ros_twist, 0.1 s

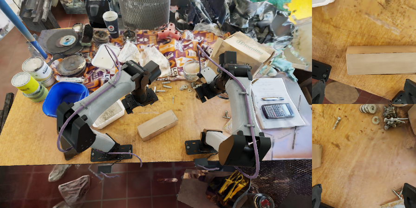R 208 -229 201, 30 14 -94, 43 -90 0, 88. L 159 71 191, -1 1 -100, 41 -91 -1, 88. Camera -179 25 874, 45 -3 -89, -7 -100 0

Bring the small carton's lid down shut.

finished: true
